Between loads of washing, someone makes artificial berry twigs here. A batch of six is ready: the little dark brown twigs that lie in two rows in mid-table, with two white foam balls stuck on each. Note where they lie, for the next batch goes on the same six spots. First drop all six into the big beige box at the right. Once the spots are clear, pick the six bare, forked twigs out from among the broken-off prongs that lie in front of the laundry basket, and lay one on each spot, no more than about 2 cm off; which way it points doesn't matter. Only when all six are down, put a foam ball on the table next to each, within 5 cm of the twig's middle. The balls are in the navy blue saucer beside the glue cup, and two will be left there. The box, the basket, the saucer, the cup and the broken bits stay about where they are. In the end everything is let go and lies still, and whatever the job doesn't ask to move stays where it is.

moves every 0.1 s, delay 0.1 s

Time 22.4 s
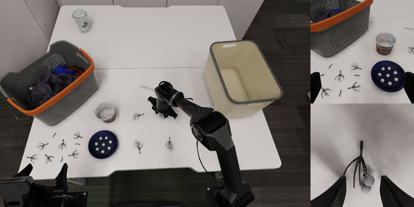C561 R519714347501600499578499438039 L426651273498547588600502501100

R501504498499500500495
R501503498499500500495
R501502499500500500492
R501502499500500500492
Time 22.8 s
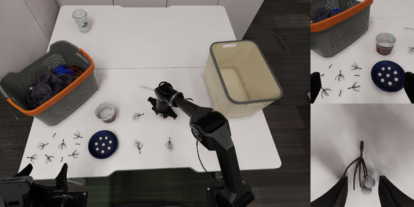C561 R519715347501600499578499438034 L426651273498547588600502501100

R501502499500500500492
R501501499500500500492
R501501499500500500492
R501500499500500500492
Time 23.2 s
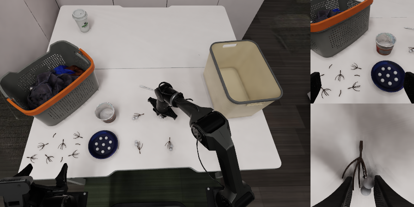C561 R519716346501600499578499438024 L426651273498547588600502501100

R501492499500500500495
R501484499500500500495
R503476500500500500506
R505467502
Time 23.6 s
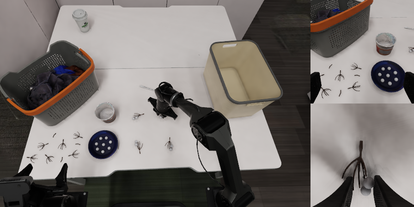C561 R519715346501600499578499438023 L426651273498547588600502501100

R504472503
R501480504
R500487504
R500490504
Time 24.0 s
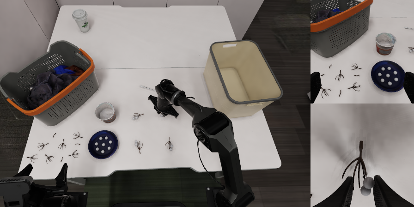C561 R520709346501600498578498438023 L426651273498547588600502501100

R500490504
R500490504
R500492504
R501495503
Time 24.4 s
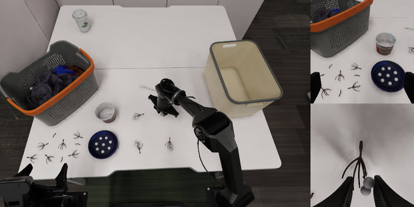C561 R519708346501600499578498438023 L426651273498547588600502501100

R500497501
hold
hold
hold
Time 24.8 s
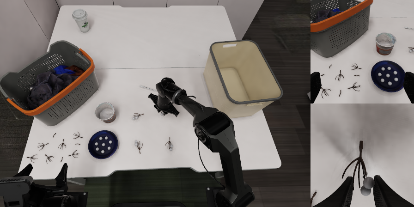C561 R520707347501600499578499438023 L426651273498547588600502501100

hold
R506494503500501500500
R513488506501502501500
R524467511505504503500
R531449515509505504500
R531432513513503505500
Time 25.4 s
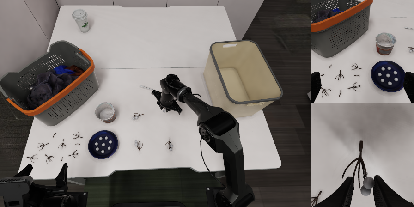C561 R524700350498600503577504436023 L426651273498547588600502501100

R527425510516500506500
R527423510518499505500
R529424511519499505500
R543435517517502502500
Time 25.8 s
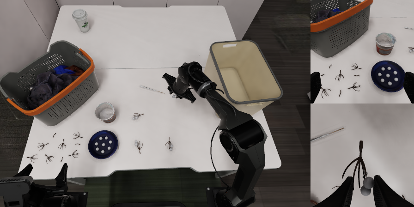C561 R532673355489597523574523437023 L426651273498547588600502501100

R555444524516505501500
R567460531513509499500
R575471535511511497500
R579485537508512496500
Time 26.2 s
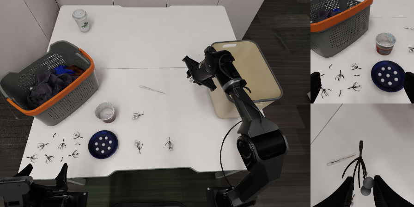C561 R550654363489591540569536437023 L426651273498547588600502501100

R581494538506512495500
R581506539504511495500
R581514539503511495500
R572517535503510495500
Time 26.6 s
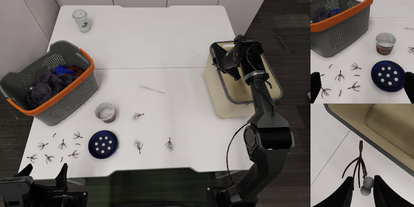C561 R577650375499588548560539430023 L426651273498547588600502501100

R563517532504509496500
R545513525503506497500
R532510519502504497500
R517508512
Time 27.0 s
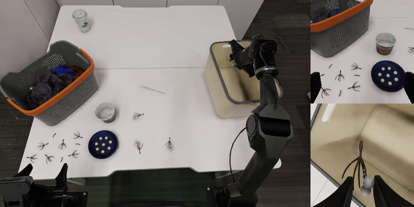C561 R597654384506586550554540425023 L426651273498547588600502501100

R507507507
R504507504499500499517
R503506504499500499517
R503507503499500499509
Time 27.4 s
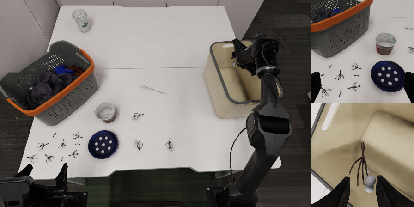C561 R599654386507586551553540425034 L426651273498547588600502501100

R503508503
R503507502
R503504502
R502501501
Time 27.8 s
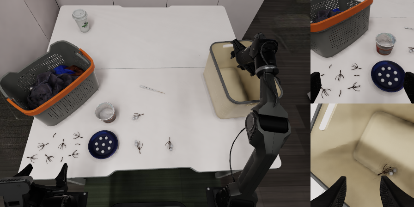C561 R599655386507586550553539425039 L426651273498547588600502501100

hold
hold
hold
R494498494500499500500
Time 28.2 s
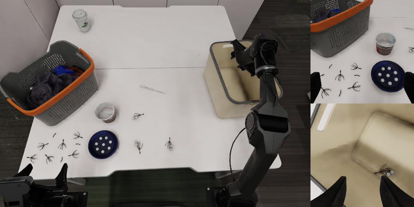C561 R600656386508586550553539425039 L426651273498547588600502501100

R488498488499497500500
R472498471497494500500
R459495457495492500500
R445495445493489501500
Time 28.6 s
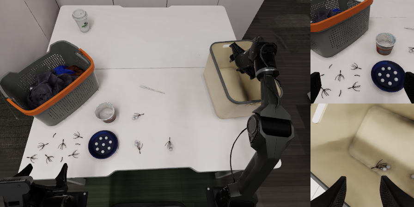C561 R596657380506588547555536425039 L426651273498547588600502501100

R440497440492487501500
R439503437490485500500
R440508436489484500500
R441515434488483499500
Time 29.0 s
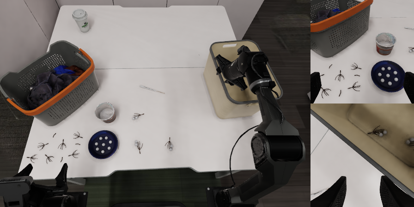C561 R577655362500592540566530431039 L426651273498547588600502501100

R443520433487482499500
R445528435486481498500
R448534436485480497500
R451542439485479496500
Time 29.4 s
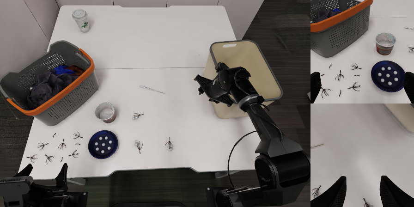C561 R558662341494596527580521443039 L426651273498547588600502501100

R454547442485479495500
R457554447487480495500
R459558451489480495500
R463565455490481495500
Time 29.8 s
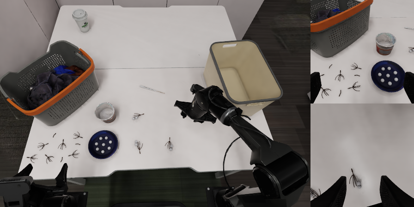C561 R543677323495599511592509462039 L426651273498547588600502501100

R466569457490482494500
R471562463492484495500
R475554467494486496500
R483539475496490497500
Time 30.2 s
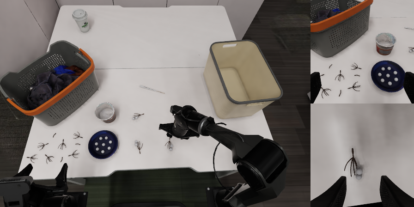C561 R532698311499600501598501482039 L426651273498547588600502501100

R489528481497493498500
R496516488498497498500
R500509491
R502505492
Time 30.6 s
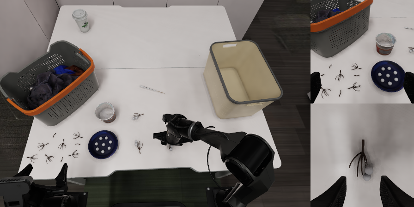C561 R528705307500600500599500489039 L426651273498547588600502501100

R503504492
R504504492
R504505493
R503504494
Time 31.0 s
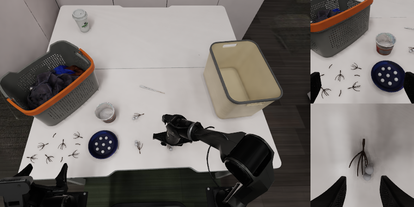C561 R528706306500600500599499490039 L426651273498547588600502501100

R502502496
R501501497
hold
hold
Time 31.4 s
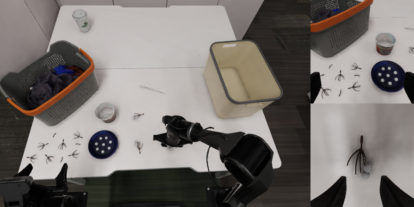C561 R528707305501600499599499490039 L426651273498547588600502501100

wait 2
R500507500
R500515501
R501520501
R500522502
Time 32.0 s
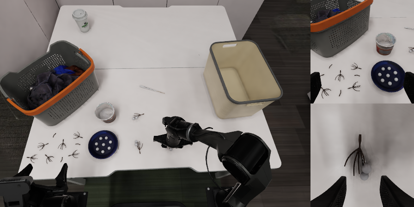C561 R529709304502600498599497490039 L426651273498547588600502501100

R499517502
R499513502
R499507503
R499504503
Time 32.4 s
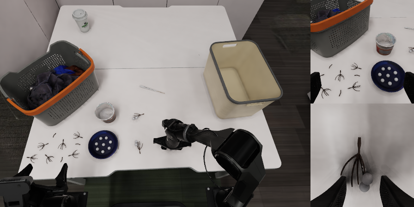C561 R529715304502600498599497490039 L426651273498547588600502501100

R499501502501500501495
R500500502501500501495
R500500502500500501492
R500500502500500501492
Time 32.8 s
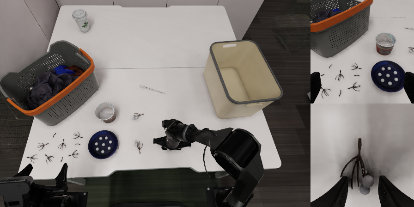C561 R529716304502600498599498490034 L426651273498547588600502501100

R499499502501500501492
R499499502500500501492
R500499501500500500492
R500500501500500500492
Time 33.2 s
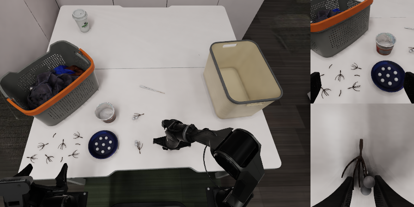C561 R528716305502600499600498490024 L426651273498547588600502501100

R500491501500500500495
R500483500500500500495
R501475502500500500506
R502468505
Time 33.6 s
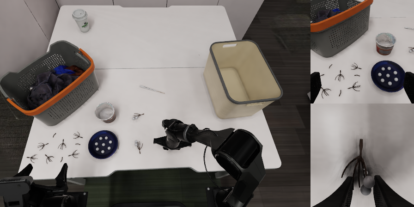C561 R529714304502600498600498491024 L426651273498547588600502501100

R501475505
R500485504
R498492502
R497494502
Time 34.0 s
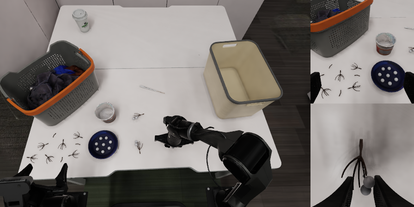C561 R530709305503600498600497491024 L426651273498547588600502501100

R497494502
R497494502
R497495501
R498496501
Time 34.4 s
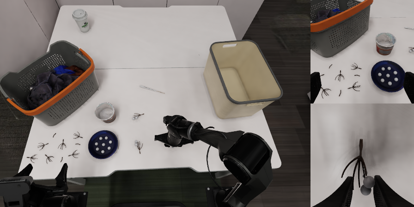C561 R530708306502600498600498491024 L426651273498547588600502501100

R499498500
hold
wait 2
R504493502501502501500
R508486505501504501500
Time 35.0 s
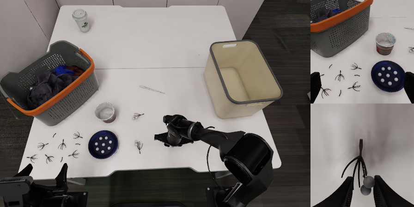C561 R529707306502600499600498491024 L426651273498547588600502501100

R518466512502509502500
R526451516503512502500
R531435520505514504500
R532429520506515504500
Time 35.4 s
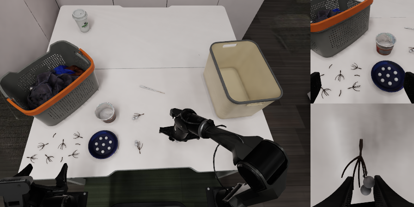C561 R535695310499600502598502481024 L426651273498547588600502501100

R536428522509517505500
R539430524511519506500
R547439530514522506500
R553446534516524506500
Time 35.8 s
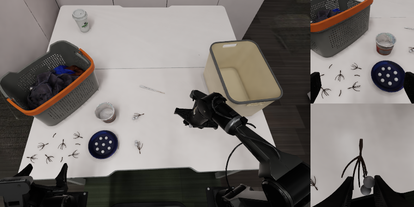C561 R546670319493599514592511463024 L426651273498547588600502501100

R561458539514527505500
R566467543512528503500
R570477545509527501500
R570485547506526501500
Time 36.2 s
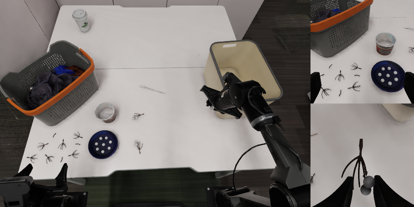C561 R566655332495595532576525440024 L426651273498547588600502501100

R572495548504524500500
R573501548502522500500
R572505548503520500500
R572507548504519500500
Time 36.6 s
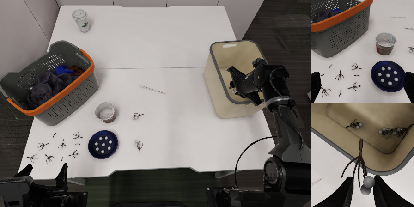C561 R590651348504592538557529423024 L426651273498547588600502501100

R564509543504516500500
R557509540504513499500
R541508530503509499500
R528507522502506500500
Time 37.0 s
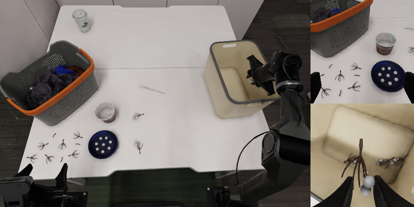C561 R610654361511591540543531415024 L426651273498547588600502501100

R515506512501503500500
R508505507
R504505503500501500517
R503505503500501500517
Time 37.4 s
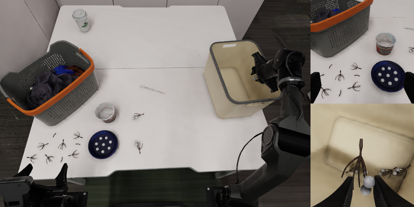C561 R615654365513590541541532415027 L426651273498547588600502501100

R503505503500501500509
R503505503
R503504503
R503502502
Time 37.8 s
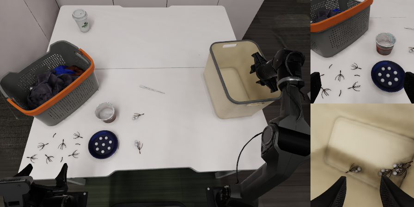C561 R615655365513591540540532414039 L426651273498547588600502501100

R502500502
hold
hold
hold
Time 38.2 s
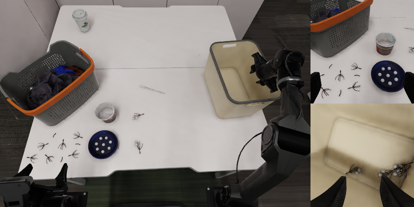C561 R616655365513591540540532414039 L426651273498547588600502501100

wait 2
R491500498499499501500
R481500497
R457499492499496503500
R436499488498494505500
R420497484498493506500
R414497483498494507500
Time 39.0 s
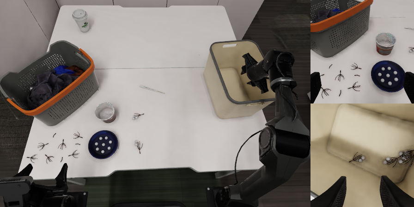C561 R602656364508591540542533415039 L426651273498547588600502501100

R411500481497495508500
R412503480497496508500
R413508479495497508500
R414511478494497508500
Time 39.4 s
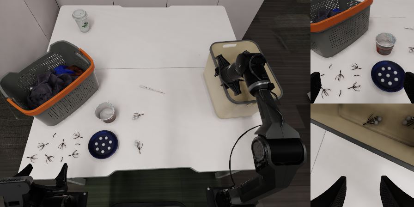C561 R573655360498592538544535417039 L426651273498547588600502501100

R416516479493498507500
R417521478491499506500
R419531479489500505500
R421535480488501504500
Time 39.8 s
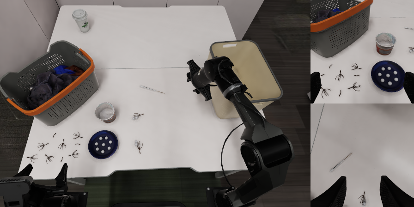C561 R544660354489594533543534416039 L426651273498547588600502501100

R424540482489502502500
R426544482488503501500
R430551482488504500500
R435555482489505499500
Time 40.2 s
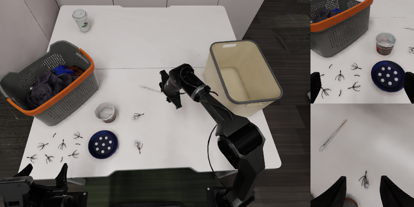C561 R518674350487597523540526412039 L426651273498547588600502501100

R439559482490505499500
R441561484491505499500
R447556487494504499500
R453549488495502500500
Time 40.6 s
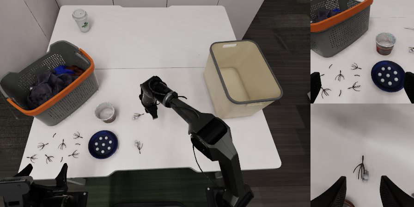C561 R498694345490599513536516408039 L426651273498547588600502501100

R467534490
R477522492499499500500
R488510494
R494503496
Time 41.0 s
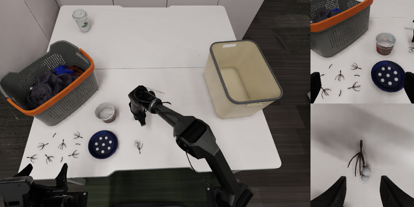C561 R488706343490599511535513407039 L426651273498547588600502501100

R497500497
R498499497
R499500496
R499500496
